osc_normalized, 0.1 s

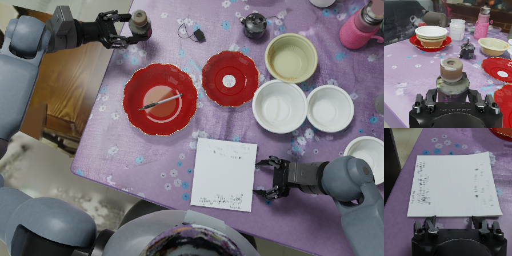R 256 -113 11, -10 53 -85, 98 19 0, 68. L 537 303 90, 53 -71 -47, -79 -62 5, 57. Camera 119 24 1186, 18 6 -98, 31 -95 0

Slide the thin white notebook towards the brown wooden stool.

[-0.010, 0.053, 0.000, 0.019, 0.005, 0.000, -0.30, 0.002, -0.001, -0.079, 0.000, -0.010, 0.044, 0.68]
